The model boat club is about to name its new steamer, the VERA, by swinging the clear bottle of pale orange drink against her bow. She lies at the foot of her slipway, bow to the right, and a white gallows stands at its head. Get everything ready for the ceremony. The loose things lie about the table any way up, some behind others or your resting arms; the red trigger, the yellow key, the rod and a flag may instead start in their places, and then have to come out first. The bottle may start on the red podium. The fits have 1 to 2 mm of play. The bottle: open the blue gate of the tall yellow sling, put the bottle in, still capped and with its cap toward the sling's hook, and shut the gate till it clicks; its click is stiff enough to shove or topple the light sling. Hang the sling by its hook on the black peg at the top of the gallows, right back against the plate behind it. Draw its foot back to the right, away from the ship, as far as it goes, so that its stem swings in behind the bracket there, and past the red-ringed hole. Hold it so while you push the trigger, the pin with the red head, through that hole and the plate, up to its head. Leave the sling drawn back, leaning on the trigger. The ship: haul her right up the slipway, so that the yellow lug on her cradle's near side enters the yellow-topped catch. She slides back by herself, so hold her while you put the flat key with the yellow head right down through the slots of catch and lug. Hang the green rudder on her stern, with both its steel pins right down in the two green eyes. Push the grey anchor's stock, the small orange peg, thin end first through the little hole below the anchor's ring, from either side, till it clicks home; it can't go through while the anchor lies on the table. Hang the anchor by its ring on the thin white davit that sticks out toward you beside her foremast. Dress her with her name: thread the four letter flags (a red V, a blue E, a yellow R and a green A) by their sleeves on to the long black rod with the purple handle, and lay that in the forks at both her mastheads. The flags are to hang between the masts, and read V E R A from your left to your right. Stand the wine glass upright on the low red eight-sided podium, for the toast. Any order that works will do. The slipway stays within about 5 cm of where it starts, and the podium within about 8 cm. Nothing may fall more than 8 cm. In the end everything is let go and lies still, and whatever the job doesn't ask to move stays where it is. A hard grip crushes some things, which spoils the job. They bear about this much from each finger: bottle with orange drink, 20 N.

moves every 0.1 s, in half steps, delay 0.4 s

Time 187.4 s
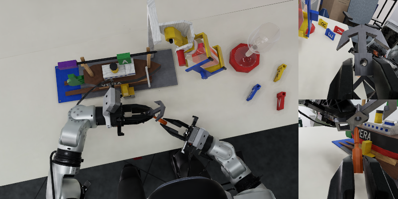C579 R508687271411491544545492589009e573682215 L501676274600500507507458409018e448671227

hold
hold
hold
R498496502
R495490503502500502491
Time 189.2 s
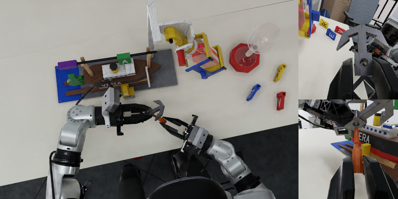C579 R507686272411490545546492589009e573682215 L500676274600500508507458409018e448671227

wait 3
R500498502
R498498502
R498496502
R496496501
R496496501
R495496503
R495494503
R493492503
R491490502
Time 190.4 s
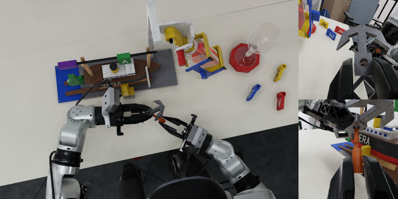C579 R506685272411490545546493589009e572682215 L500676274600500508507458409018e448671227

R489490504
R491490504
R491490504
R489490504
R491490504
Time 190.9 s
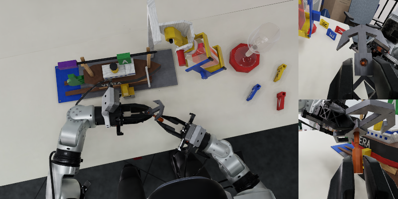C579 R505683273411490545546492589009e572682216 L500676275600500508508459409018e448671227

R493494503
hold
hold
hold
hold
